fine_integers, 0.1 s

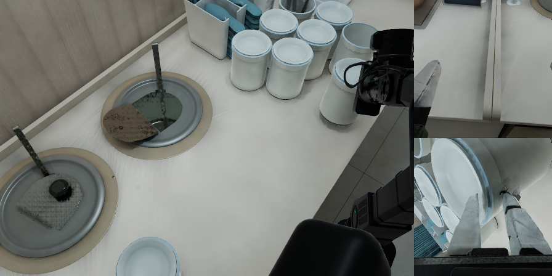R 140 -583 160, 28 -61 -74, -31 67 -67, 21. L 130 330 166, 98 -1 -20, -1 -100 0, 101. Camera 137 22 716, 31 -45 -83, -82 -57 0
14044,-58324,16034,-5946,27363,-10542,2107,13001,32993,16621,24320,-61,19798,10100

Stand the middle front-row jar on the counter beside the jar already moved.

14549,-58762,17478,-6010,26855,-11241,24,13001,32993,16621,24320,-60,19798,10100
